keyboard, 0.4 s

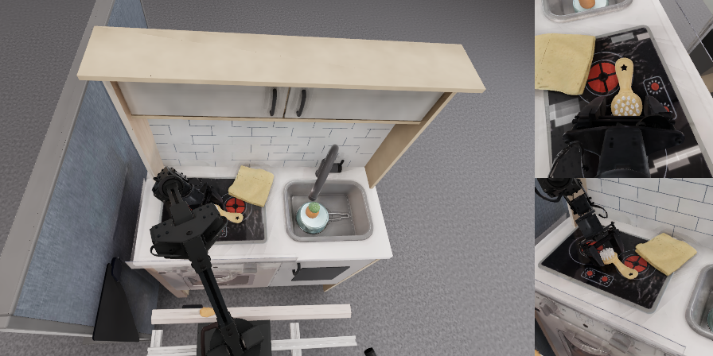R -73 739 312, 62 77 -14, -23 0 -97, 55. Camera 764, 8 87 49, 100 -9 0

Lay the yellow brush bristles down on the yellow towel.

> d1 f3 k1 x6
